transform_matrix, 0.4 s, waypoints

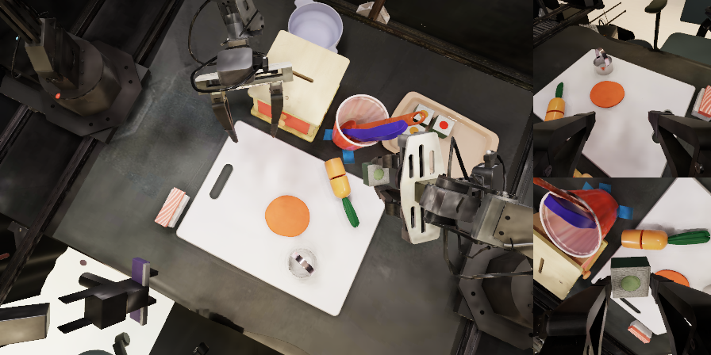R 44 -127 169, 28 35 -90, -75 -51 -43, 36. L 23 90 150, -69 -48 -54, -54 84 -7, 57. Camera -137 -9 707, 18 8 -98, 43 -90 0
right matrix: 0.606 -0.746 0.276 0.044 -0.787 -0.511 0.346 -0.127 -0.117 -0.426 -0.897 0.169; gripper: 0.036
left matrix: -0.490 -0.537 -0.687 0.023 -0.247 0.841 -0.481 0.090 0.836 -0.066 -0.544 0.150; gripper: 0.057

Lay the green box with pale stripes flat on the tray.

right matrix: 0.217 -0.969 0.114 0.128 -0.973 -0.205 0.107 -0.222 -0.081 -0.134 -0.988 0.134; gripper: 0.000
left matrix: -0.715 -0.128 -0.688 -0.072 -0.074 0.991 -0.108 0.184 0.696 -0.026 -0.718 0.104; gripper: 0.058
